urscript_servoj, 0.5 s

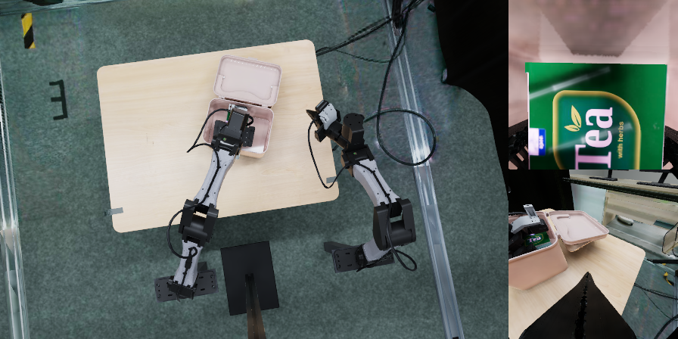R joints 5 105 63 15 -30 -14, 499 -182 140, 73 55 -42, 60 -80 0, 0. L joints -28 137 114 -43 -5 -8, 504 64 30, 39 -11 -91, -32 -95 -3, 88. Camera 187 86 1456, 12 -5 -99, -16 -99 3
servoj([0.0863, 1.8412, 1.0974, 0.2577, -0.5155, -0.2444]) # right
rq_move(255) # right
servoj([-0.4828, 2.3916, 1.9904, -0.7541, -0.0860, -0.1347]) # left
rq_move(15) # left

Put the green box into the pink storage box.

servoj([0.0946, 1.9479, 1.1176, 0.3988, -0.5270, -0.2167]) # right
servoj([-0.4827, 2.3532, 2.1504, -0.9113, -0.0693, -0.1316]) # left
rq_move(38) # left
